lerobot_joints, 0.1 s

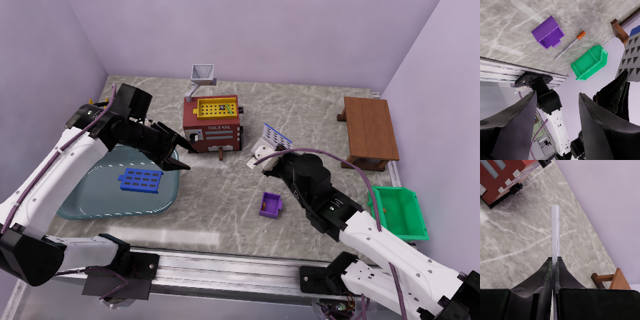R joints 43 56 37 4 15 -42, 293 -115 234, 85 46 -24, 48 -52 70, 4. L joints -18 76 76 -65 25 -78, 239 118 241, 25 -52 -82, 74 -44 50, 40. Camera -104 -37 849, 49 3 -87, 7 -100 1
{"right_j1.pos": 42.9, "right_j2.pos": 56.5, "right_j3.pos": 37.3, "right_j4.pos": 4.2, "right_j5.pos": 14.8, "right_j6.pos": -42.3, "right_grip.pos": 5, "left_j1.pos": -17.9, "left_j2.pos": 76.0, "left_j3.pos": 75.8, "left_j4.pos": -64.8, "left_j5.pos": 24.7, "left_j6.pos": -78.2, "left_grip.pos": 46}

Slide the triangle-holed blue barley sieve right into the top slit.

{"right_j1.pos": 46.1, "right_j2.pos": 55.1, "right_j3.pos": 33.9, "right_j4.pos": 11.7, "right_j5.pos": 4.2, "right_j6.pos": -36.4, "right_grip.pos": 0, "left_j1.pos": -17.7, "left_j2.pos": 75.8, "left_j3.pos": 75.6, "left_j4.pos": -64.6, "left_j5.pos": 24.4, "left_j6.pos": -78.0, "left_grip.pos": 46}
